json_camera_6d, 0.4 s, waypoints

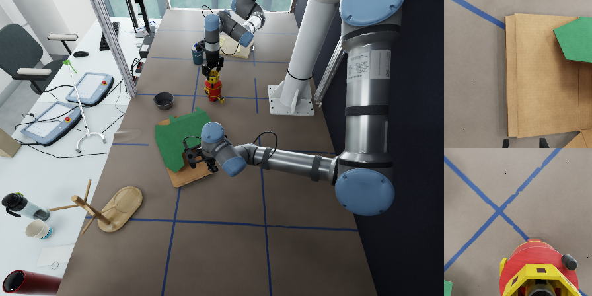R -52 -412 1310, -1 60 80, 75 -53 41, 71. L -62 78 1045, -9 43 90, -40 -84 36, 35. Camera 1008, 1 -57 -82
{"right": {"position": [-0.052, -0.412, 1.310], "rotation": [-0.666, -0.602, 0.440, 0.746, -0.526, 0.409], "gripper": 0.071}, "left": {"position": [-0.062, 0.078, 1.045], "rotation": [-0.912, 0.325, -0.249, -0.399, -0.844, 0.359], "gripper": 0.035}}

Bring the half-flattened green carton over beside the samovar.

{"right": {"position": [-0.052, -0.413, 1.310], "rotation": [-0.666, -0.602, 0.441, 0.746, -0.525, 0.409], "gripper": 0.031}, "left": {"position": [-0.067, 0.124, 1.118], "rotation": [-0.902, 0.350, -0.253, -0.423, -0.830, 0.363], "gripper": 0.035}}
